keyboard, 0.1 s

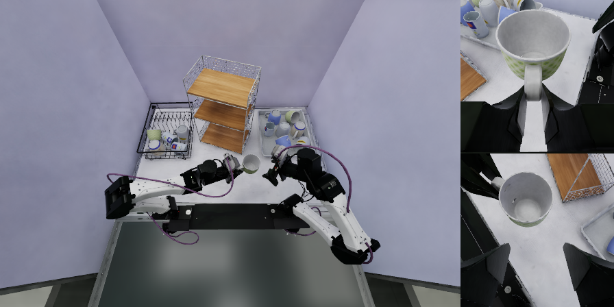R 166 687 320, -71 48 52, 56 -6 83, 81. L 42 740 335, 89 22 41, 41 4 -91, 17. Camera 956, -1 87 50, 100 1 0

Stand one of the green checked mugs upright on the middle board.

R> d5 r10 w10 e4 j1 x1 L> a5 r7 w8 q3 x17
